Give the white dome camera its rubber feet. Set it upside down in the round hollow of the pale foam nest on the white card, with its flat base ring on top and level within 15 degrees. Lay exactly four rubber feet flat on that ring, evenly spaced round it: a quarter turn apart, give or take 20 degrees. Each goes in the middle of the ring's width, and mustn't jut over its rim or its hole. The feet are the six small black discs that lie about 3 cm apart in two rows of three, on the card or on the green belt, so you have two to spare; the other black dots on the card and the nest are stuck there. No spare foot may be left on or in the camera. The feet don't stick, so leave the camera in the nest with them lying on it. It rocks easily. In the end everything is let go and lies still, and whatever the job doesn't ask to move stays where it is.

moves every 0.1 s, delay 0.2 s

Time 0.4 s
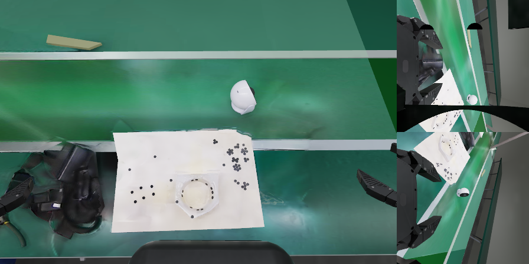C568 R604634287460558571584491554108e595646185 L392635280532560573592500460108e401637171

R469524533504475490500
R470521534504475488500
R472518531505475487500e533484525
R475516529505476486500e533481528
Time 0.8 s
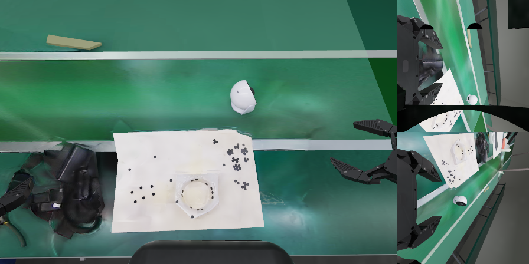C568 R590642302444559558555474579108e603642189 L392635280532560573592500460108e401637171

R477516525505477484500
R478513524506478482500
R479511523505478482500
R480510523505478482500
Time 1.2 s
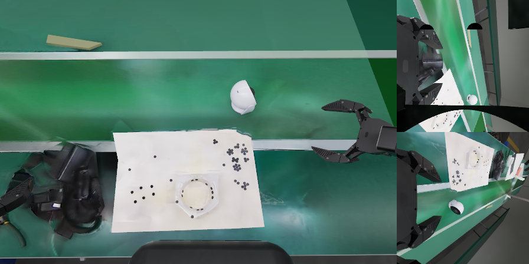C568 R580648313440567544519458589108e615635201 L392635280532560573592500460108e401637171

R481510523506478482500
R480511523506478482500
R481510523506478481500
R481509523507478481500
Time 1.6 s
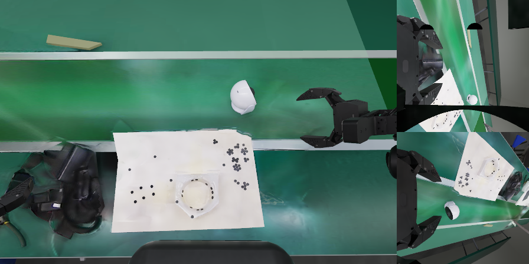C568 R571653322447578533479450584108e622625217 L392635280532560573592500460108e401637171

R481508524507479482500
R480508525506479482500
R478506526507478483500
R477505527507477483500
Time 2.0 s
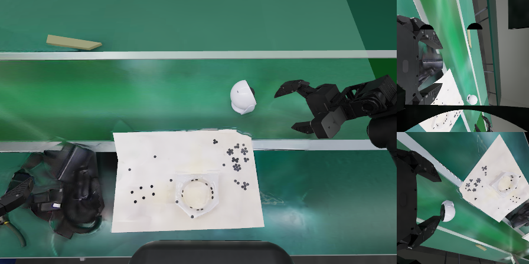C568 R565657329458587527446452569108e623620233 L392635280532560573592500460108e401637171

R478505526507478483500
R477505526507479483500e477487544
R478506525507479483500e477482541
R480507525507478482500
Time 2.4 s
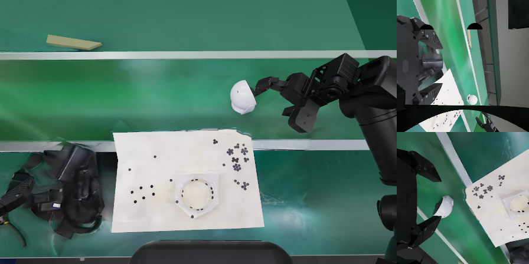C568 R555661339474593526414466539108e611620254 L392635280532560573592500460108e401637171

R481506523506480483500
R482505521505482485500
R485504517504485488500e480483523
R487503513503488490500e484484518
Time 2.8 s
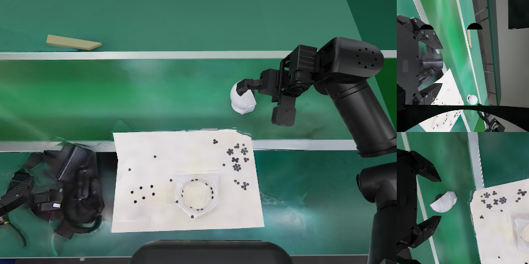C568 R549665347488595529402484511108e601616267 L392635280532560573592500460108e401637171

R494502510503492492500
R494501507502494495500
R498501503501497498500
hold
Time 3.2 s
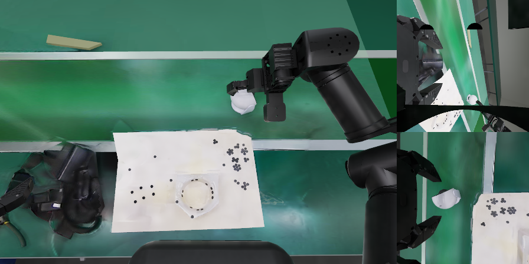C568 R543666353496594534400499493108e593610274 L392635280532560573592500460108e401637171

hold
hold
R500507503
R500514507
R499522509
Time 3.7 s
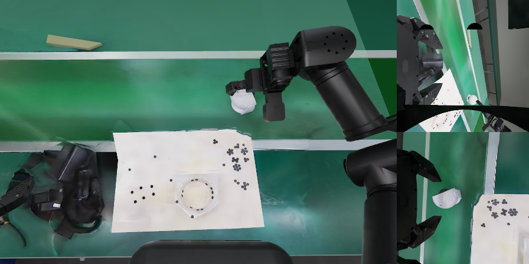C568 R543667354497594534400500491108e592610275 L392635280532560573592500460108e401637171

R499527510
R499529509
R499530508
R499525506
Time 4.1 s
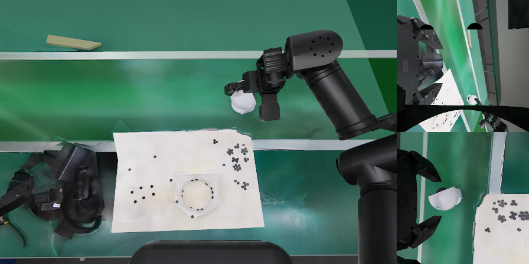C568 R543675358496594535400500491108e588611277 L392635280532560573592500460108e401637171

R499520504
R499513503
R500508501
R500503501500500500468
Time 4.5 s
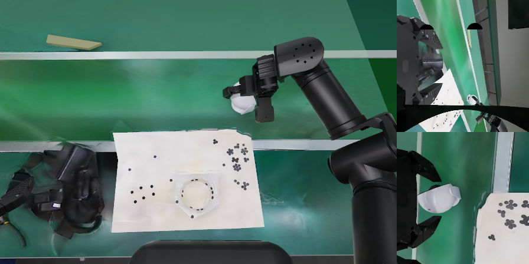C568 R542684361496594534400500491108e585612278 L392635280532560573592500460108e401637171

R500502500500500500468
R499501500500500500472
R500501500500500500486
R499501500500500500485
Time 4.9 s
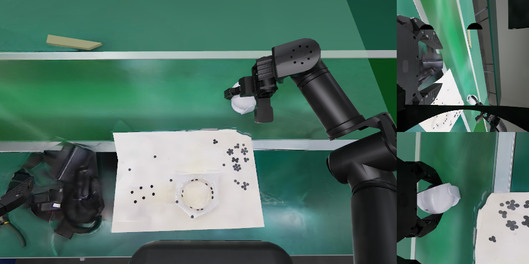C568 R542685361496594534400500491091e584612278 L392635280532560573592500460108e401637171

R499501500500500500485
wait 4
R500491500 L513500506505504503500
R500481500 L525499512509509505500
R498470501 L536500517512512506500
R498464501501501502490 L539500519513513507500
R494462495500501507490 L548500521516516509500
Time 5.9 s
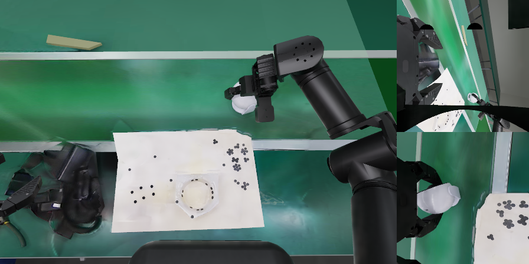C568 R542684360497594533400500491092e585612278 L397635283534556575589506455108e403639171

R493461490499502511490 L553499524518518510500
R490464483499503516490 L557500523518520509500
R487469477499503520490 L557500523519520508500
R485473470498504523490 L556499518519520506500e493505515
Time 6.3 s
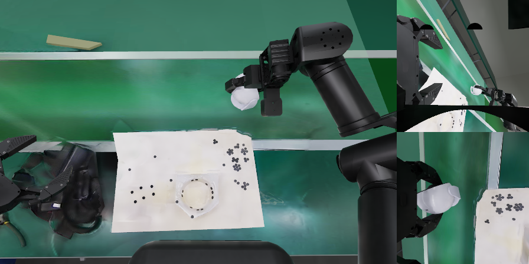C568 R539667356487594532401488493092e590610276 L417634294545543578572534439108e409644172

R483474467497504525490 L555498514518521505500e490505520
R482475465497504526490 L551499508518521504500
R483475465497504526490 L550497505519522502500
R482475464497504526490 L549496501518522500500
